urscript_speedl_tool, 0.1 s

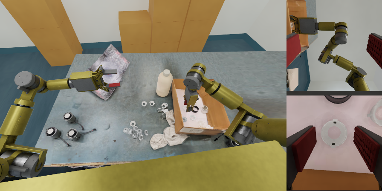R 300 731 418, 14 99 1, 4 0 -100, 48. L -113 434 402, 99 -1 14, -1 -100 1, 81. Base. Head -8 55. Camera 794, 1 82 57, 100 -1 0

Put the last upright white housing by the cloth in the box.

speedl(in_tool([0.033, 0.005, -0.143, -0.09, 0.07, 0.39]), a=5) # right
rq_move(102) # right
speedl(in_tool([0.000, 0.000, 0.000, 0.00, 0.00, 0.00]), a=5) # left
rq_move(6) # left
set_base([0.000, 0.000, 0.00])
set_head([0.00, 0.00])
